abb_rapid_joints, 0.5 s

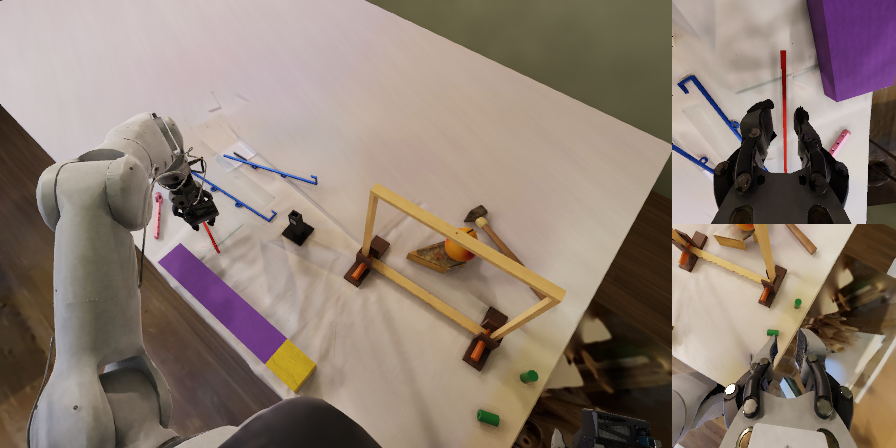R joints 105 -23 -92 -130 21 7 36, 413 -254 212, 61 36 -71, 50 -86 0, 26. L joints -41 -45 118 -58 74 -14 74, 307 589 60, -10 -33 -94, -96 29 -1, 25. Camera 177 17 868, 38 33 -86, 66 -75 0
T_ROB_R: MoveAbsJ [105.2,-22.6,-92.3,-130.1,20.6,7.3,35.8], vmax, fine, tool0;
T_ROB_R: g_MoveTo 25.7;
T_ROB_L: MoveAbsJ [-41.2,-44.8,117.9,-58.2,73.6,-13.7,73.9], vmax, fine, tool0;
T_ROB_L: g_MoveTo 25.4;

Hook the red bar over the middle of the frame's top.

T_ROB_R: g_MoveTo 25.9;
T_ROB_L: MoveAbsJ [-37.1,-44.1,114.8,-59.6,72.3,-12.9,69.5], vmax, fine, tool0;
T_ROB_L: g_MoveTo 25.6;
